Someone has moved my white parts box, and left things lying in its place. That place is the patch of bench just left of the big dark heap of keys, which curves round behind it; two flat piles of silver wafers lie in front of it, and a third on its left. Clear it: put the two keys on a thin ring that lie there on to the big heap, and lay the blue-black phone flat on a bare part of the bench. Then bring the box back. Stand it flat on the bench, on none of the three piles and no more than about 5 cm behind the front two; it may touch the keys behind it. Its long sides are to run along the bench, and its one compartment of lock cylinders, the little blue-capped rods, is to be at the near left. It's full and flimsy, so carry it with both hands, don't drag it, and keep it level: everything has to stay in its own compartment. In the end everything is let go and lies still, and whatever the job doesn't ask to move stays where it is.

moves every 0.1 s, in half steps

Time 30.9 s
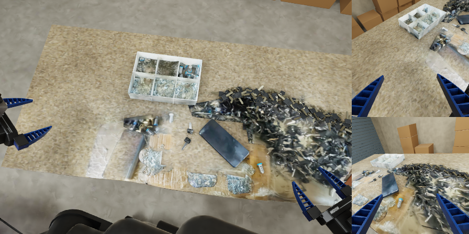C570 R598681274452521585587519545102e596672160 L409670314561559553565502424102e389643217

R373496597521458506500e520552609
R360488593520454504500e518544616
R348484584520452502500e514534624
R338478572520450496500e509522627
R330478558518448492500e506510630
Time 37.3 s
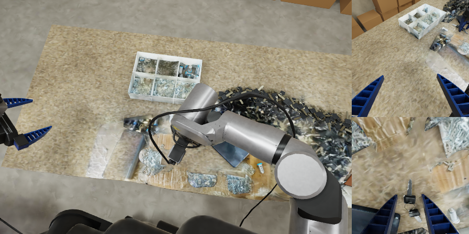C570 R518711306501600500413500549038e563617263 L409670314561559553565502424102e389643217

R500500500500500500460
R500500500500500500471
R500500500500500500481
R500500500500500500481
R500500500500500500481
R500488500
R500476500
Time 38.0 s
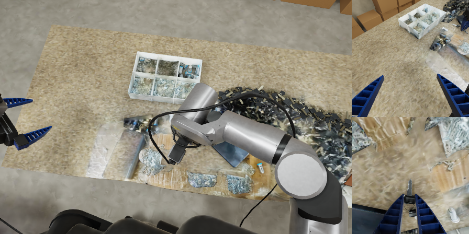C570 R518710306501600500413501549020e563616263 L409670314561559553565502424102e389643217

R500468500
R500466500
R500466500
R500468500
R499468498
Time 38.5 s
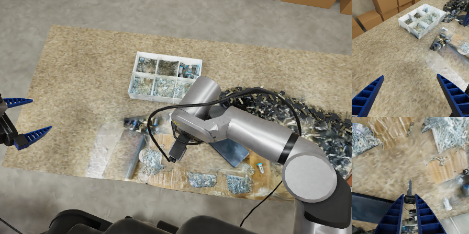C570 R518702306501600500413501550020e563612263 L409670314561559553565502424102e389643217

R499468498
R498478501
R500490500
R499496498
R499496498
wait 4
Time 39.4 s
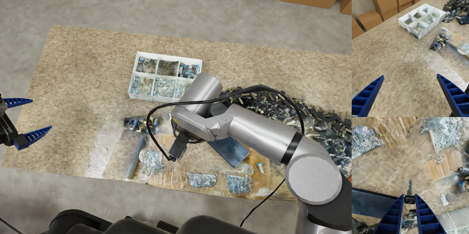C570 R518699306501600500413500549020e564610262 L409670314561559553565502424102e389643217

hold
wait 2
R521498514501506502490e513502500
R582492545501524502490e541506497
R665488578501548504490e577512490
R742490583501568504490e605516479
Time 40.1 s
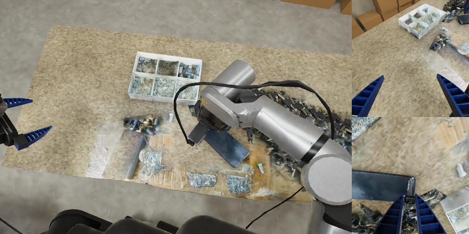C570 R540696317498600501426498567020e574611260 L409670314561559553565502424102e389643217

R799496556499580503490e616520468
R818504510497580499490e614522457
R803506469497574497490e602520451
R745506445497560497490e580516454
R653504453497538499490e549510468
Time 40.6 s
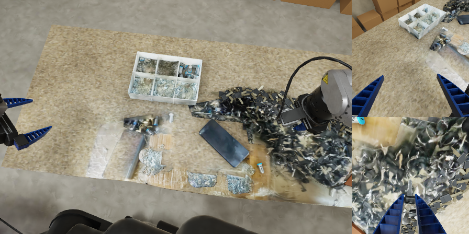C570 R610696315500600500477500597020e598615251 L409670314561559553565502424102e389643217

R560504477500516500490e519506488
R511504494
hold
hold
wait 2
R501512502
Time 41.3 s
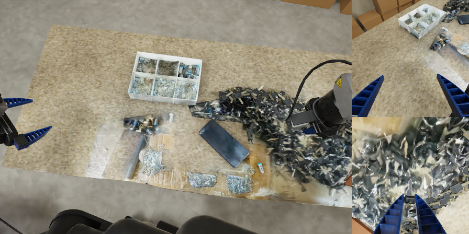C570 R614696313500600500482500598020e601616249 L409670314561559553565502424102e389643217

R500524500
R499526498
R499528498
R500530500
R499528498
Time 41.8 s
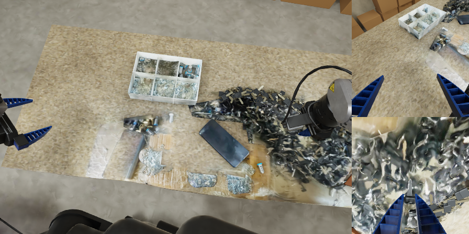C570 R614703313499600501482499598020e601619249 L409670314561559553565502424102e389643217

R502518499
R500510500
R500506500497500499520
R500502500499500498520
R499502498500498500515
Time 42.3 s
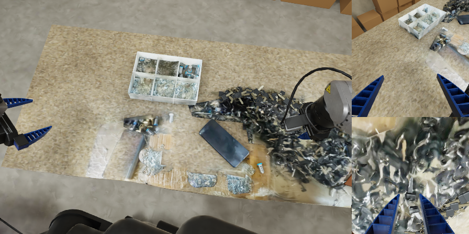C570 R614705313500600500482500598038e601620250 L409670314561559553565502424102e389643217

hold
hold
hold
hold
R500488500
R500476500
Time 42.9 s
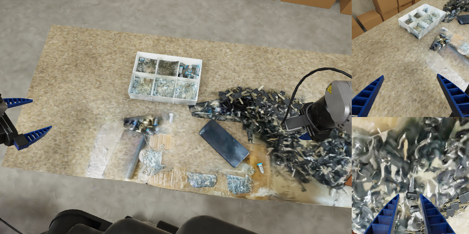C570 R615704313500600500482500598038e601620250 L409670314561559553565502424102e389643217

R499468503
R499468503
R498468501
R499468503500500500489
R499468503500500500489
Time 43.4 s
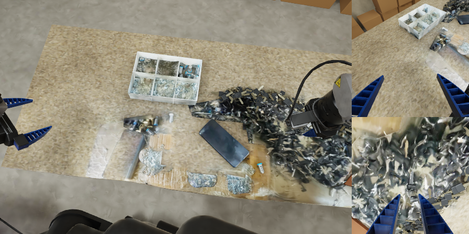C570 R615696313500600500482500598031e601616249 L409670314561559553565502424102e389643217

R499474503500500500494
R498486501
R498494501
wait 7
L503502501e501502502
L508506504499502496500e501508504
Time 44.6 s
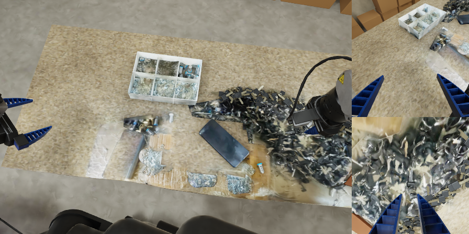C570 R614694313500600500482500598028e600615249 L409671314561559553565501424102e389643218

L517514507499502492500e501516510
L526520511499504490500e504524513
L536526514498506488500e504532520
L546532519497508484500e507538527
L560536523498510480500e510544532
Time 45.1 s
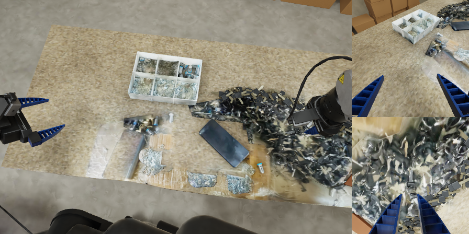C570 R614694313500600500482500598028e600615249 L418677317570553548560493420102e390650223

L573538525498512480500e514548538
L586538527495514478500e518552545
L601536529495518478500e521552554
L615532526497522478500e528552560
L627528525497524478500e534550567
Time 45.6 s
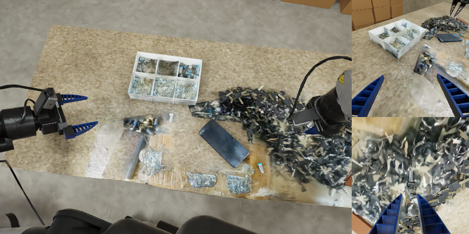C570 R614694313500600500482500598028e600615249 L443687324585539534544480413102e396663237

L641522522495528478500e539546576
L653514514496532482500e545540582
L662508507497536484500e553534586
L667500497498538488500e558526591
L670494486499542492500e563516591
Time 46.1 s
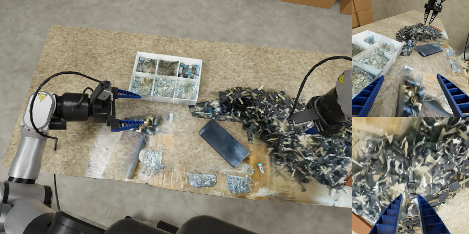C570 R614694313500600500482500598028e600615249 L483690325596527505513472405102e408671258

L668488474503544495500e569506591
L664486463504544499500e573496590
L654486451508544504500e575486585
L644488444511546509500e579476584
L632490439512544513500e582464581
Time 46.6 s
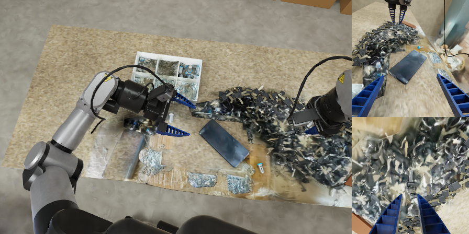C570 R614694313500600500482500598028e600615249 L523687314590531469475477406102e427669280

L616494436516542516500e580456573
L598500438519542519500e579448565
L582504442522540522500e579440557
L566508450524536524500e574436548
L550514459527532525500e569434539
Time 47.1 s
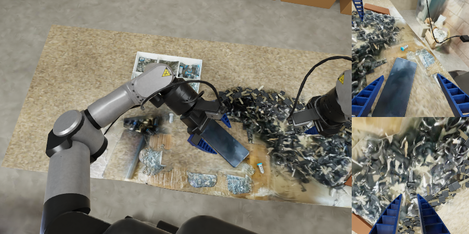C570 R614694313500600500482500598028e600615249 L544688299567554449448486416102e447655295

L535518472529528526500e564432530
L527516485531524526500e560430523
L518514496531520524500e555430516
L509512508531518524500e552432511
L501510516531516524500e548436506
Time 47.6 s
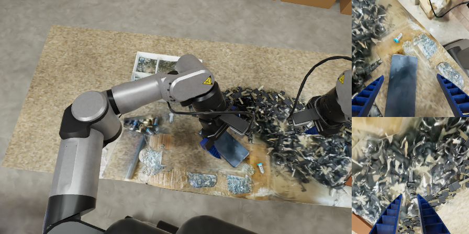C570 R614694313500600500482500598028e600615249 L549693297542580456434493425102e461638299

L498506521529512520500e540442502
L495502525526510517500e533448498
L494500527524508516500e530452497
L494496527521506514500e525460494
L495496525516504512500e520468496
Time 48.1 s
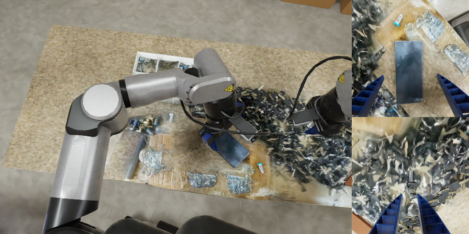C570 R614694313500600500482500598028e600615249 L548693304527592472429499429102e469626299

L497496518511502507500e513478496
L497498509508502504500e506488498
Le502494499
hold
hold
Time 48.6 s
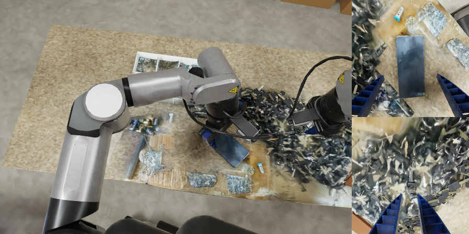C570 R614694313500600500482500598028e600615249 L547693305524594476429500430102e470623299

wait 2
L502512499
L504524499
L503532497
L503528497
L501526497e506498498
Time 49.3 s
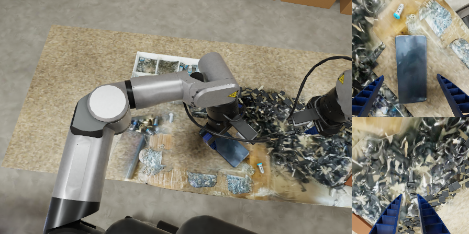C570 R614694313500600500482500598028e600615249 L549698305525594476429501430102e471625299

L501524496e506494498
L499522498
L501518497
L503518497
L501518497
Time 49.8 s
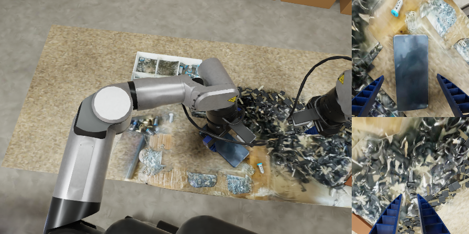C570 R614694313500600500482500598028e600615249 L549702304524594476429501430102e472626298

L501516497
L499516498
L501514497
L501512497
L501512497
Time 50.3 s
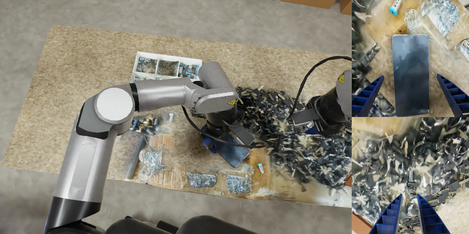C570 R614694313500600500482500598028e600615249 L549705304524594476429501430102e473627298

L499512498
L499512498e506496498
L501512497e508496498
L500510500
L502510499
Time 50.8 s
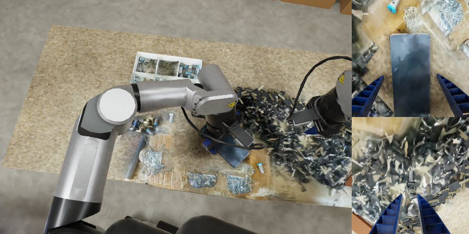C570 R614694313500600500482500598028e600615249 L549708304524594476429501430102e473627298

L502510499
L499510498
L499508498
L501510497
L501508497
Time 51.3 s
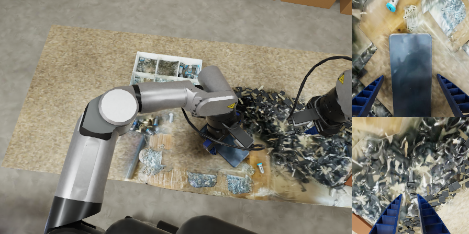C570 R614694313500600500482500598028e600615249 L550709303524594476429501430102e474628298

L500504500
hold
hold
hold
hold
L499502498500502500460
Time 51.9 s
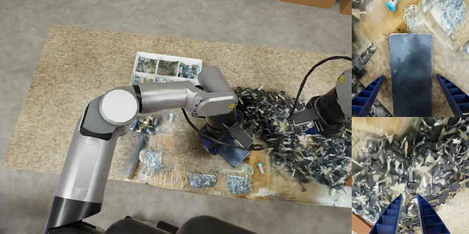C570 R614694313500600500482500598028e600615249 L550710304524594476429501430095e474628298

L499502498500502500460
L500500500500500500460
L500500500500500500460
L500500500500500500460
L500500500500500500460
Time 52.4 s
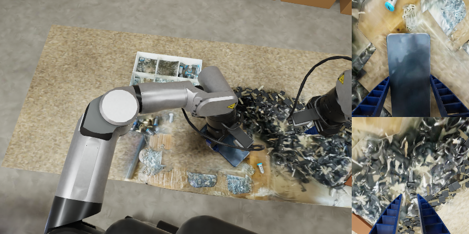C570 R614694313500600500482500598028e600615249 L550710303524594476428500430071e474628298

L500488500
L500476500
L503466501
L504464501
L504466501
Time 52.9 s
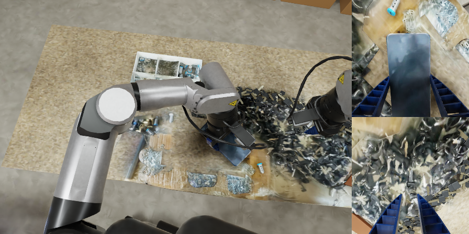C570 R614694313500600500482500598028e600615249 L549705303523594476428500431071e473625298

L503466501
L503466501
L503464501
L504474501
L504474501
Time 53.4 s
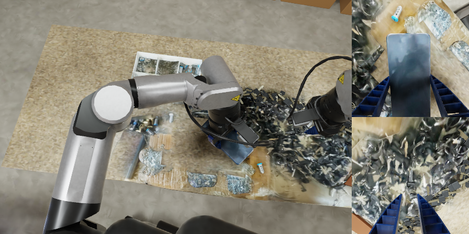C570 R614694313500600500482500598028e600615249 L549698303523594476428500431071e473622298

L503470501
L503464503
L503466501e501468496
L503466501e500466494
L500466506
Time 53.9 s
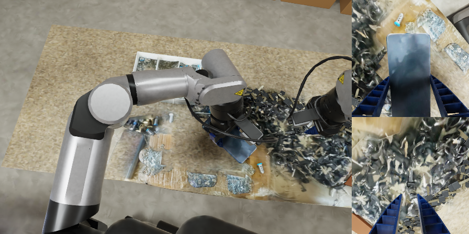C570 R614694313500600500482500598028e600615249 L549691303524594476428500430071e473616297

L501466504
L503466501
L504474501
L503486501
L503494501
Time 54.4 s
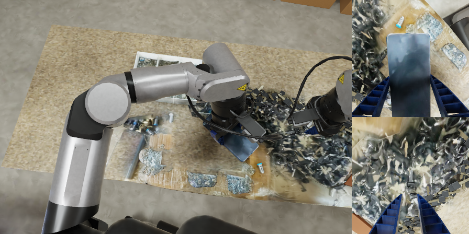C570 R614694313500600500482500598028e600615249 L549686303523594476428500431072e472614297

L503494501
L502494499
L502494499
L502496499
L503496501
L503494501
L503494501
L502496499
L504496499
L502496499
L503496501
L490496516500496500490e492498502
L452502553499490503490e470494505
L397508600499482504490e440492511
L339512635500472506490e411490511
L292512646497466505490e390488505
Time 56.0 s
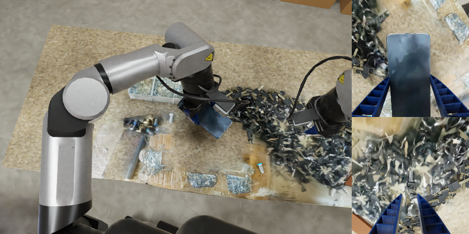C570 R614694313500600500482500598028e600615249 L525687325524595478438498422072e459612298

L250510638497460505490e377490495
L222506616499456503490e367490484
L211502581500456500490e366492469
L214500545501458497490e375494458
L239498510503460497490e390496451
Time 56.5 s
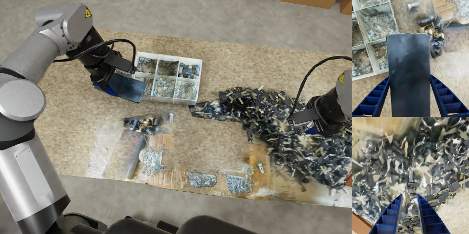C570 R614694313500600500482500598028e600615249 L454688346531594488469498405071e428611292

L278498487503466497490e409498451
L338498478503476497490e439498461
L404498482501484497490e469494476
L464498493501494497490e493490492
L496500499e504488499
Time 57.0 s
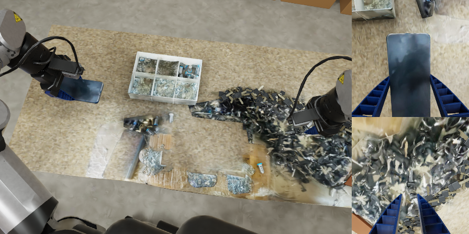C570 R614694313500600500482500598028e600615249 L424688343534594494484500401071e414612284

Le507486502
Le509486503
L501496502e509488503
L501496502e509488503
Le509488503
Le509488503
Le509488503
Le509488503
L501512502
L500524500
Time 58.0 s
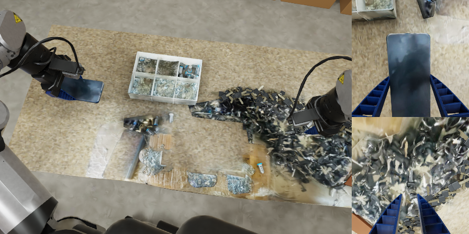C570 R614694313500600500482500598028e600615249 L425689343534594495484501401071e414612284

L499532498
L501526497
L501528497
L502530499e492524501
L501532497e491526499
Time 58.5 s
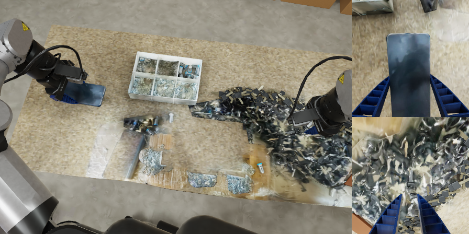C570 R614694313500600500482500598028e600615249 L425696343534594495483500401071e413616285

L502526499
L497528499
L500530500
L501532497
L501526497
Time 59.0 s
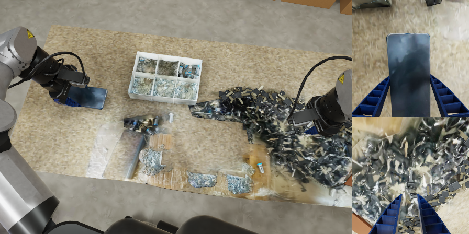C570 R614694313500600500482500598028e600615249 L424703343534594495484501401071e413620285

L501526497
L502530499e496524501
L499532498e496526501
L501528497
L501520497
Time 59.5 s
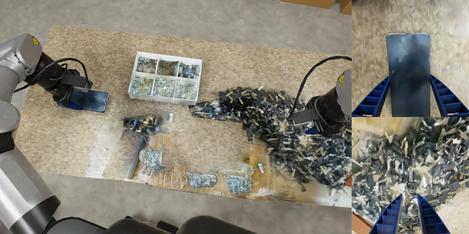C570 R614694313500600500482500598028e600615249 L424709343534594495484500401071e413624286

L502512499
L502506499500500500517
L502504499500500500517
L499502498500500500514
hold
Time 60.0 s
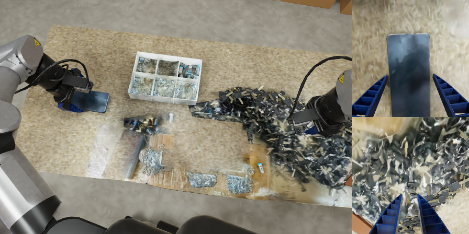C570 R614694313500600500482500598028e600615249 L425710343534594495484501401087e413624286

hold
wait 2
L500490500
L500478500
L500470500
L500470500
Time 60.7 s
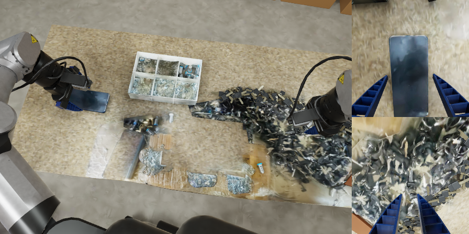C570 R614694313500600500482500598028e600615249 L425706343534594495484501401087e412622285

L500470500
L502482499
L501482502500500500460
L500476500498500501460
L499476503501500502460
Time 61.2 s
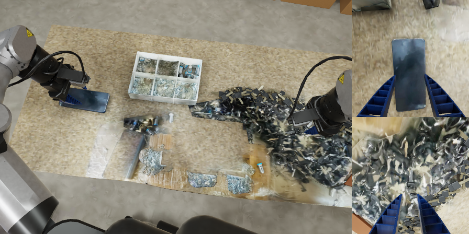C570 R614694313500600500482500598028e600615249 L425700343534594494484500401048e412620284

L499488503503500501473
L500498500500500500485
L500500500500500500495
hold
hold
